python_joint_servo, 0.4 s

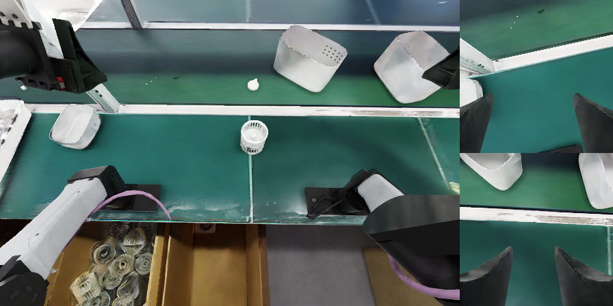R joints -47 51 67 -61 -39 -34, 209 -402 284, 83 2 -55, 5 -100 3, 46. L joints 11 42 65 -60 20 15, 198 301 288, 80 -19 -57, -22 -97 0, 87. Camera -87 2 567, 38 1 -92, 2 -100 -1
right.servo_j([-0.827, 0.898, 1.172, -1.063, -0.683, -0.600])
right.gripper.move(0.046)
left.servo_j([0.199, 0.736, 1.131, -1.055, 0.343, 0.254])
left.gripper.move(0.087)

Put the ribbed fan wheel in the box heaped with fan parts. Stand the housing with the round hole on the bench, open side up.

right.servo_j([-0.907, 1.080, 1.093, -0.898, -0.834, -0.756])
left.servo_j([-0.098, 0.750, 1.022, -0.952, 0.226, 0.142])
